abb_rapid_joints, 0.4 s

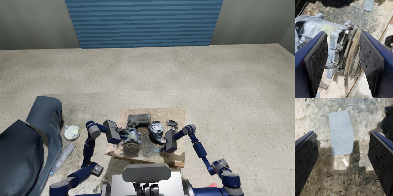R joints -62 74 68 -91 51 95 -55, 426 -131 57, 4 49 -87, 100 -10 0, 47. L joints -123 -97 114 -119 -36 119 16, 441 142 238, 20 -54 -82, -94 -34 0, 30. Camera -119 6 1230, 68 -3 -73, -5 -100 0
T_ROB_R: MoveAbsJ [-62.2,74.3,67.6,-91.2,50.9,95.3,-55.1], vmax, fine, tool0;
T_ROB_R: g_MoveTo 47.5;
T_ROB_L: MoveAbsJ [-123.1,-97.0,114.4,-119.1,-36.3,118.5,16.5], vmax, fine, tool0;
T_ROB_L: g_MoveTo 30.1;

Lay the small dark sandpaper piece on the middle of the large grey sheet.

T_ROB_R: MoveAbsJ [-59.8,75.6,66.1,-86.6,52.4,95.6,-61.2], vmax, fine, tool0;
T_ROB_R: g_MoveTo 48.2;
T_ROB_L: g_MoveTo 30.3;
